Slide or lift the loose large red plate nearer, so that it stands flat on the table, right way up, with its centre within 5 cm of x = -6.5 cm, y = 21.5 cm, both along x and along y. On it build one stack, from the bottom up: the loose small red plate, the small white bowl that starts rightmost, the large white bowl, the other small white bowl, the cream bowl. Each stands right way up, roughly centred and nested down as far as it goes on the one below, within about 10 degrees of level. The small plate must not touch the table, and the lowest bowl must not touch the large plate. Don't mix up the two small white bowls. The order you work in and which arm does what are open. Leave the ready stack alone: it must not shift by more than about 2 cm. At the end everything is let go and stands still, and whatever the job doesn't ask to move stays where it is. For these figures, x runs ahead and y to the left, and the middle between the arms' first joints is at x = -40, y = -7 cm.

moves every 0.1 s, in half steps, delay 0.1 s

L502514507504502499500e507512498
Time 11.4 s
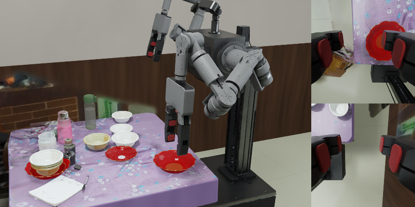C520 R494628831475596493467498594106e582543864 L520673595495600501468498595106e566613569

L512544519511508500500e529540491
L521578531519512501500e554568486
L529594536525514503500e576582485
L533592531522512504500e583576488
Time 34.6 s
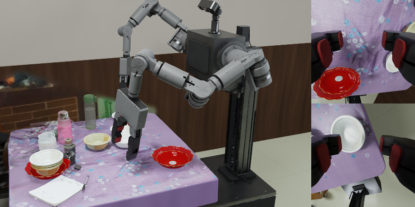C520 R449693788496598483515518597106e492540846 L461690620481595523445470578106e545610590

R503524492497504497500e484514498
R501508498e496504501
hold
hold
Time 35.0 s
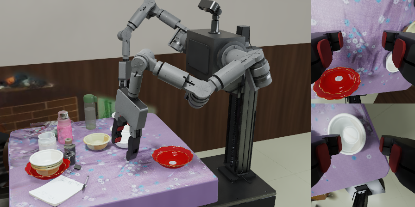C520 R449698787498598481518519597106e488544845 L461690620481595523445470578106e545610590

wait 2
R493530495e481514487
R486582491e450544473
R488592491e448552474
R498548499e472528488
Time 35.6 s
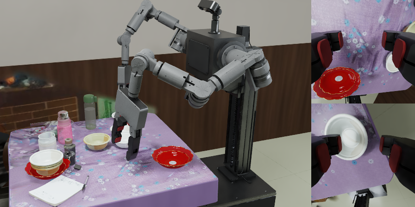C520 R448711786498598481518519596106e483548843 L461690620481595523445470578106e545610590

R500512500
hold
hold
hold
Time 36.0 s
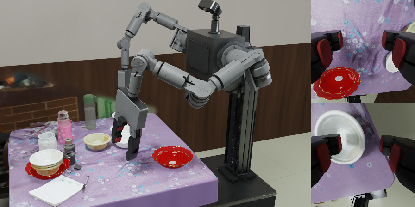C520 R448712786498598481518519596106e481551842 L461690620481595523445470578106e545610590

hold
R500500500500500500460
R500500500500500500460
R500500500500500500460
R500500500500500500460
R500500500500500500476
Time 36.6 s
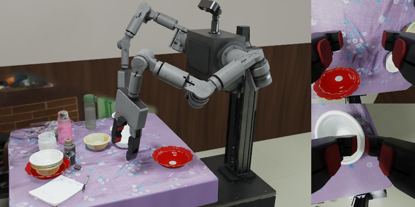C520 R448712785498598481518519596021e481551842 L461690620481595523445470578106e545610590

R499500502500500500478
hold
hold
hold
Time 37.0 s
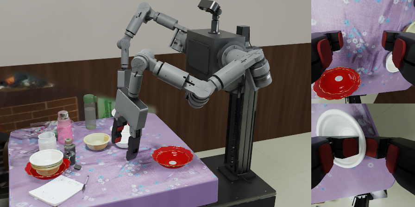C520 R447711785498598480518520596002e481551842 L461690620481595523445470578106e545610590

hold
R500488500
R500476500
R500460500
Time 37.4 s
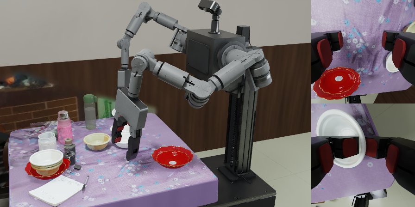C520 R447710785498598481518519596002e482550842 L461690620481595523445470578106e545610590

R501448498
R498432499
R500420500
R500416500
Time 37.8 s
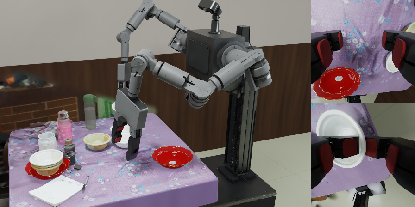C520 R447698786498598481518519597002e487544844 L461690620481595523445470578106e545610590

R500414500
R500452500
R500488500
hold
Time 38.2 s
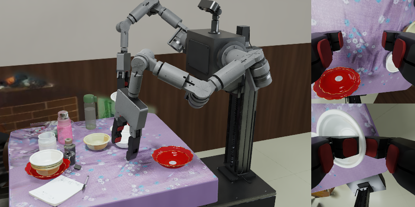C520 R446684785497598480518520596002e494538845 L461690620481595523445470578106e545610590

hold
hold
R494500494502500501499e496498488
R477502477504496506499e487498465
R461504450507492509499e476498438
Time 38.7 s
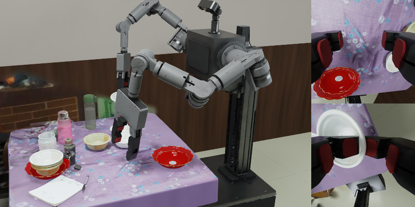C520 R446684784497598482517518597002e493538842 L461690620481595523445470578106e545610590

R451508412508486514499e465504409
R458516365507480515499e461514384
R478526320502478513499e460528364
R518536275497474509499e466544354
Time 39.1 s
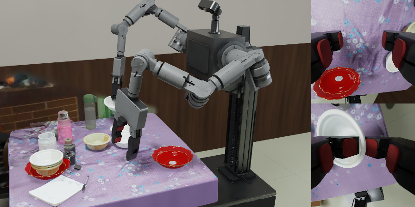C520 R436687756487598485502515599002e486542818 L461690620481595523445470578106e545610590

R567544239490472505499e476558349
R622546217482472498499e493568350
R676542217478474490499e507576358
R717530232476478485499e519578371
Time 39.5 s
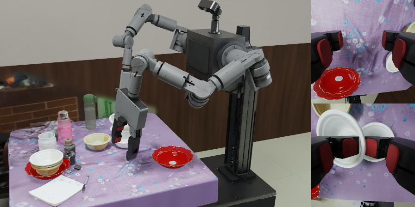C520 R454695705491596474485525596002e483553792 L461690620481595523445470578106e545610590

R738512261474480478499e530574388
R736494303475484476499e538564407
R711482347481490476499e537554428
R662480393486494480499e532542448
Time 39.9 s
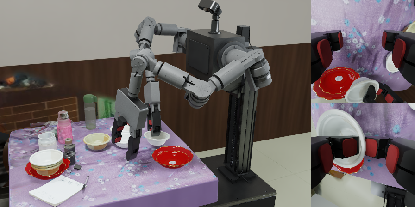C520 R503696657510589456479545587002e489567769 L461690620481595523445470578106e545610590

R600486443491496488499e519522471
R537494480e508508490
R506498496
hold
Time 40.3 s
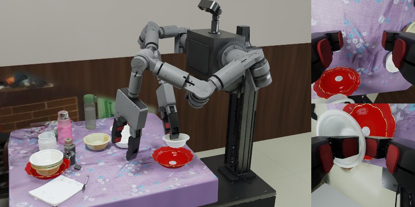C520 R522694646518586452481551584002e493572763 L461690620481595523445470578106e545610590

hold
hold
R492526499e494520498
R478574501e486556493
R480584503e486562493
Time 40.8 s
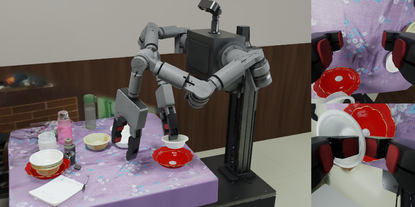C520 R520698646517586452481551584002e492574763 L461690620481595523445470578106e545610590

R494544504e494532498
R501512503
hold
hold
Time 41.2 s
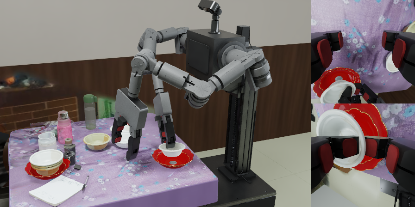C520 R517707647518586452481550584002e490581762 L461690620481595523445470578106e545610590

hold
R500462500500500500540
R498426499500500500540
R499424497500500500540
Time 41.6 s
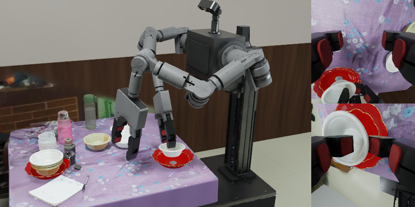C520 R517702647518586452481550584027e491578763 L461690620481595523445470578106e545610590

R502434501500500500540
R500454500500500500540
R497472501500500500529
R501488503500500500516
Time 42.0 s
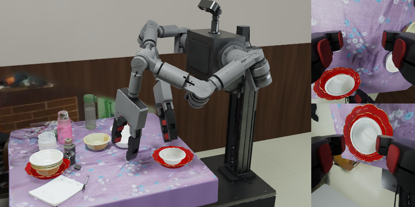C520 R517689646517586452480551584096e492570764 L461690620481595523445470578106e545610590

R500498500
hold
hold
hold
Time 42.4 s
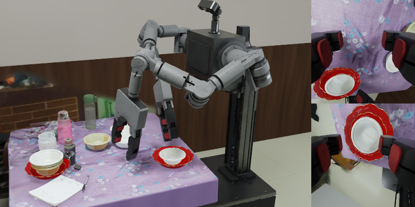C520 R518688646518586452481551584106e491570765 L461690620481595523445470578106e545610590

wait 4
R477504517504502501500e495496509
R415518563511508506500e478484532
R347530623517518511500e458468563
R300530680523526513500e447454593
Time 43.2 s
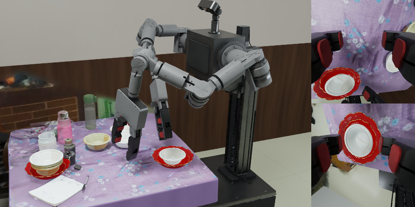C520 R506691656514589456483546587106e488567770 L461690620481595523445470578106e545610590

R289520721526532510500e449446616
R310508746526534505500e460446628
R351498746523534502500e471448632
R397492718518532498500e486458620
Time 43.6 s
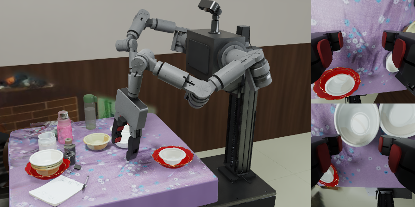C520 R465695704499596473502527596106e479557793 L461690620481595523445470578106e545610590

R436492670514526497500e494470598
R470494600507516498500e500484559
R491496537503506499500e502492524
R498498506
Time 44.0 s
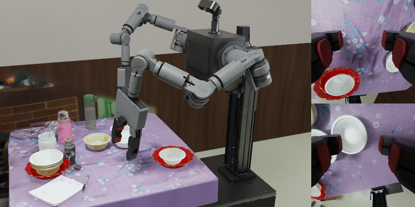C520 R453694735498598482518518597106e477551811 L461690620481595523445470578106e545610590

hold
hold
hold
R494538498e488520491
R490606492e468560471
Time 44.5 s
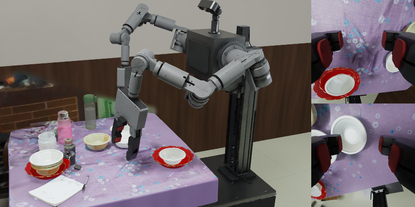C520 R452695734497598481519519596106e477552811 L461690620481595523445470578106e545610590

R495620492e467568467
R503562497e485534484
R501512498
R497498497
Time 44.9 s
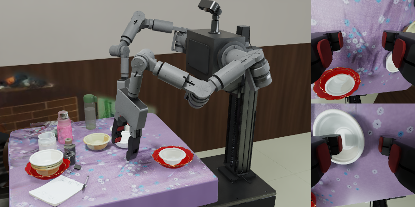C520 R452712734498598482518518597106e472562806 L461690620481595523445470578106e545610590

hold
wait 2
R500500500500500500460
R500500500500500500460
R500500500500500500460
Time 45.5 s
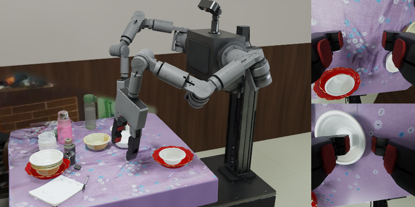C520 R452712733498598482518518597053e472561806 L461690620481595523445470578106e545610590

R500500500500500500460
R500500500500500500488
R500500500500500500488
hold
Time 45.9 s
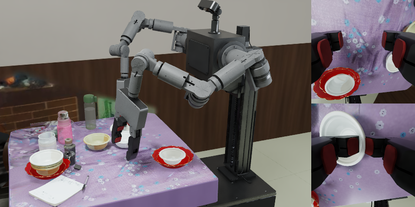C520 R451711732498598481519519596002e472561806 L461690620481595523445470578106e545610590

hold
hold
hold
R499488502
R499476502
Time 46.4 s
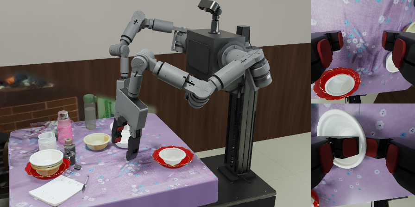C520 R451711733498598482518519597002e473561806 L461690620481595523445470578106e545610590

R499460502
R499448502
R499448502
R500450500
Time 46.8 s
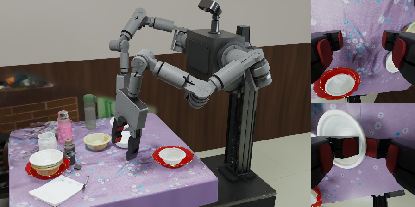C520 R451703733498598482518518597002e475556808 L461690620481595523445470578106e545610590

R500450500
R500452500
R498472499
R500492500
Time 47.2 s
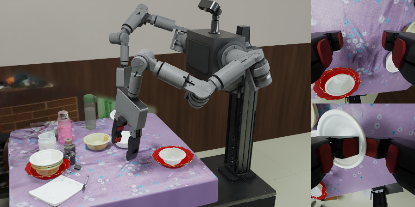C520 R451692733497598482518519597002e477551810 L461690620481595523445470578106e545610590

hold
hold
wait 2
R499512455495496502499e496514477
R509536352486490503499e488548421
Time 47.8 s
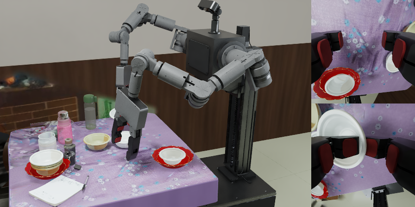C520 R450693731497598481517520597002e477554806 L461690620481595523445470578106e545610590

R537548277478486503499e489574383
R550536310478488501499e498562406
R528516419489494500499e502528460
R507506486
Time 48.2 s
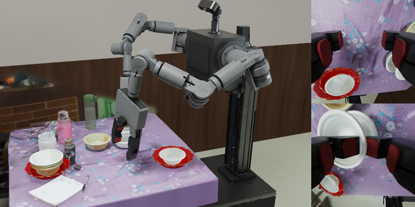C520 R459700695499595468510532594002e476563792 L461690620481595523445470578106e545610590

hold
hold
hold
R500508500e499506497
R500524500e496516494
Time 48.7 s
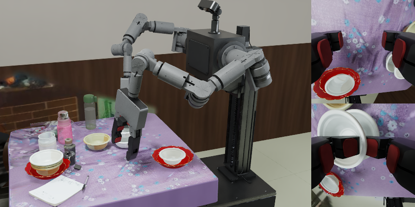C520 R458700695498595468509533594002e476564791 L461690620481595523445470578106e545610590

R500528500e496518492
R500516500e498510495
R500504500
hold
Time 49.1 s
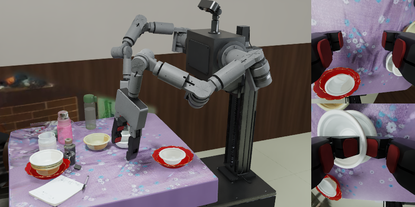C520 R457705696498595468510532594002e475565791 L461690620481595523445470578106e545610590

hold
hold
R500466500500500500540
R501432498500500500540
R501430498500500500540
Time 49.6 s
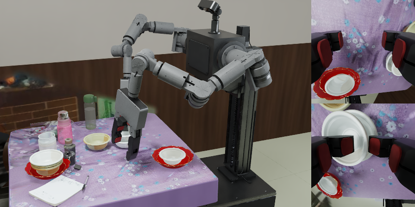C520 R458700696498595468509532594026e476564791 L461690620481595523445470578106e545610590

R500438500500500500540
R499466502500500500540
R502492501500500500530
R500500500500500500517
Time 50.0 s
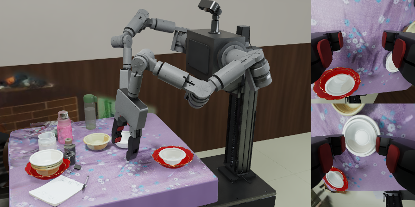C520 R457689695497594467509533594096e478558793 L461690620481595523445470578106e545610590

hold
hold
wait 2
R495498515e498496510
R480492554504500501500e495484538
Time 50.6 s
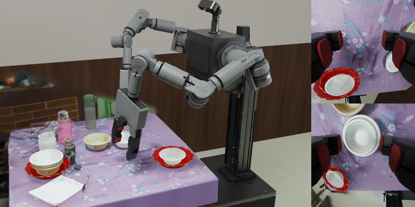C520 R458689695498594467509533594106e478557795 L461690620481595523445470578106e545610590

R466484598e492472574
R464474627504502501500e495464607
R477468639e502464624
R495468630497502501500e512466630
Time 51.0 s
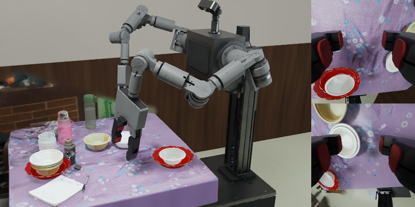C520 R452686718497595470509530595106e477552810 L461690620481595523445470578106e545610590

R510468608496500501500e522474621
R515474580496500499500e521484593
R511484546e515492559
R505492517e506498524
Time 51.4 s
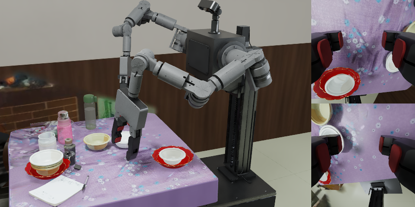C520 R454680739498595468510532594106e480547832 L461690620481595523445470578106e545610590

R501498503
hold
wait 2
L500506523501502498500e493502512
L502518582498504495500e479510541
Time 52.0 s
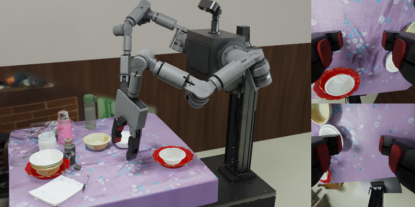C520 R455680740498595468510532594106e481547835 L461691621481596522445471578106e543611593

L508528648496504494500e465520572
L517528693495506496500e463528595
L524520703494508498500e466524605
L527508678497506501500e477516594
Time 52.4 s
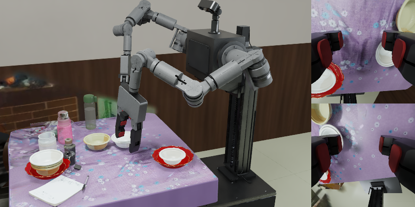C520 R455680740498595468510532594106e481547835 L463696653485597520446475581106e538614605

L520500614e488510557
L508500543e496502524
L501500504
hold
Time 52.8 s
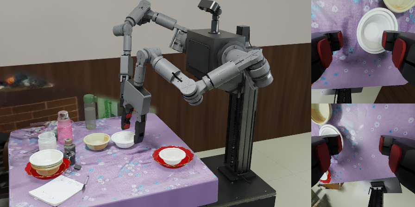C520 R455680740498595468510532594106e481547835 L467696674485597520448475582106e535616617

hold
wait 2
L497528503e503512503
L491578507e511538506
L494588506e512542507
